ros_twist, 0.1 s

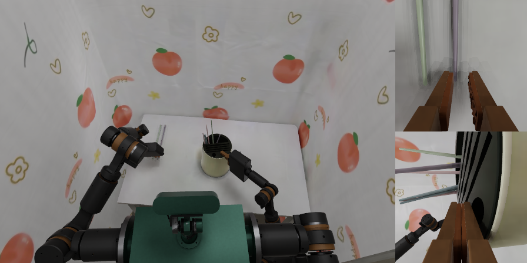R 421 -152 206, 74 65 -16, -12 -11 -99, 0. L 515 198 32, 18 -28 -94, -11 -96 26, 12. Camera -144 -33 1207, 57 0 -82, -2 -100 -2

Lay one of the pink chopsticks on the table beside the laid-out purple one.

right_twist: {linear: {x: 0.000, y: 0.000, z: 0.000}, angular: {x: 0.00, y: 0.00, z: 0.00}}
right_gripper: {position: 0.000}
left_twist: {linear: {x: -0.028, y: -0.057, z: 0.007}, angular: {x: -0.26, y: 0.18, z: 0.25}}
left_gripper: {position: 0.011}
